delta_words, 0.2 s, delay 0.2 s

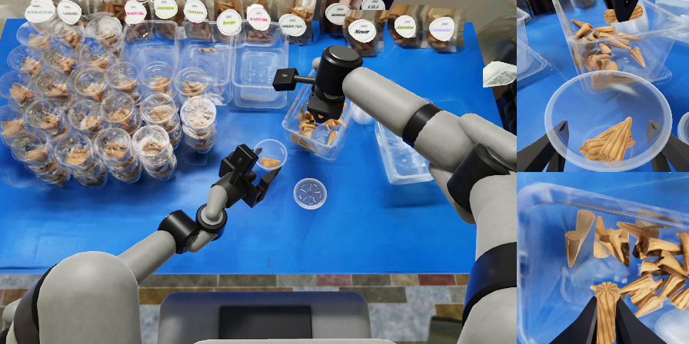R 148 784 479, -4 100 -4, 27 5 96, 12. L 36 820 391, 69 23 68, 70 0 -71, 55. Camera 869, 2 91 41, 100 -2 0

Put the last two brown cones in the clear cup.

R left 59 up 24 near 48 tipnear 2 ccw 9 tipleft 5 close 5 L right 0 close 4
